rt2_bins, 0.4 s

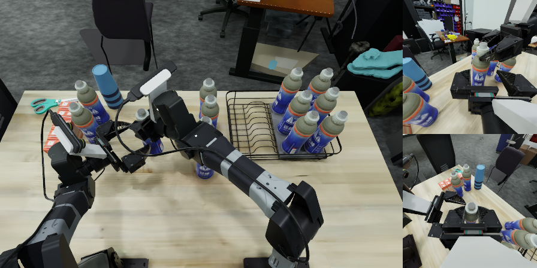R 400 161 263, 56 68 -48, 77 -64 0, 38. L 361 181 216, 67 -74 -10, -74 -67 0, 92. Camera -2 -5 848, 50 -2 -86, -1 -100 1

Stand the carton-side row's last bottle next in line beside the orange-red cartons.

0 129 128 128 128 128 127 255 128 128 127 128 128 128 2
